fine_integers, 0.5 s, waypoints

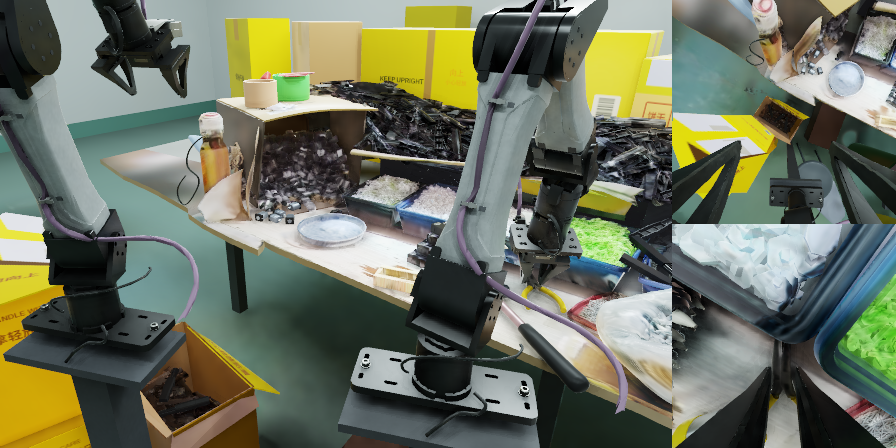R 338 -368 17, 24 4 -97, 11 -99 -1, 24. L 269 276 320, 46 1 -89, 1 -100 0, 90. Camera -440 -222 426, 89 24 -40, 26 -97 0
33750,-36810,1711,-30892,-1725,-3815,2367,26886,27573,31975,-30442,-138,-7494,8960

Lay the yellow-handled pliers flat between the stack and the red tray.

33847,-36836,1520,-30915,-1740,-3859,0,26885,27571,31980,-30442,-137,-7496,8960
